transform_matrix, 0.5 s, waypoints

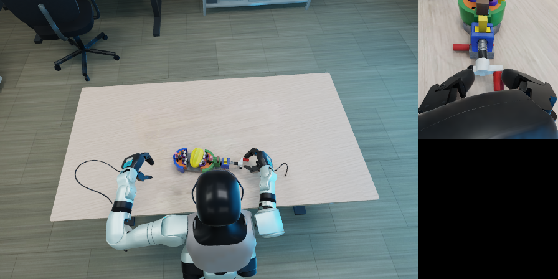R 320 -144 67, 19 78 -59, 98 -19 7, 36, tips -12 60 127, -12 104 125, -47 42 56. L 261 272 174, -3 -49 -87, 100 -7 0, 47, tips 13 52 127, 14 108 132, 46 40 54. Camera -112 27 1105, 47 -1 -88, -5 -100 -2
right matrix: 0.053 0.980 0.194 0.320 0.596 -0.187 0.781 -0.144 0.801 0.074 -0.594 0.067; gripper: 0.036; thumb: -0.012 0.060 0.127; index: -0.012 0.104 0.125; middle: -0.047 0.042 0.056
left matrix: 0.063 0.997 -0.032 0.261 0.866 -0.071 -0.494 0.272 -0.495 0.003 -0.869 0.174; gripper: 0.047; thumb: 0.013 0.052 0.127; index: 0.014 0.108 0.132; middle: 0.046 0.040 0.054

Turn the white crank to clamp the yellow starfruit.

right matrix: 0.113 0.986 0.120 0.333 0.667 -0.165 0.726 -0.162 0.736 -0.002 -0.677 0.067; gripper: 0.030; thumb: -0.012 0.061 0.127; index: -0.012 0.103 0.125; middle: -0.047 0.042 0.055
left gripper: 0.053; index: 0.014 0.107 0.132
